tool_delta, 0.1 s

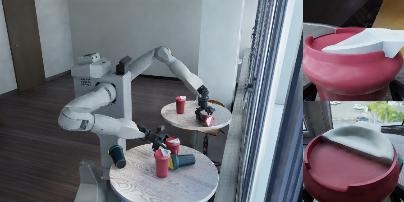R 109 784 1364, 85 25 -47, -48 -2 -88, 89. L 411 830 1877, 12 99 -7, -87 7 -48, 89. Base. Head 0 32. Camera 871, 0 34 94, 100 0 0

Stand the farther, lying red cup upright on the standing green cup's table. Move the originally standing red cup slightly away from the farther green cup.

R499501508500500500501 L494495508499500498493 B500500500
